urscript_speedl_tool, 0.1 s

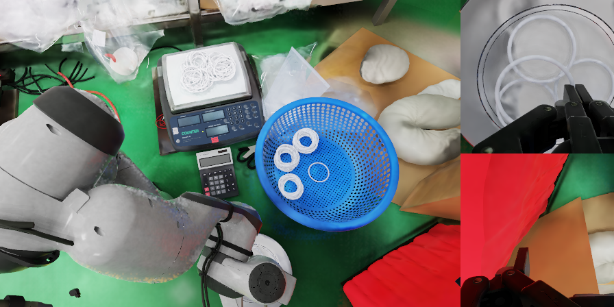R 464 564 -51, 35 88 32, -71 3 70, 89. L 64 901 -6, -1 100 6, -32 -6 94, 5. Camera 963, 0 93 38, 100 0 0

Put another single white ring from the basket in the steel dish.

speedl(in_tool([0.000, 0.000, 0.000, 0.00, 0.00, 0.00]), a=5) # right
rq_move(0) # right
speedl(in_tool([-0.010, -0.012, 0.030, 0.06, -0.02, 0.00]), a=5) # left
rq_move(255) # left
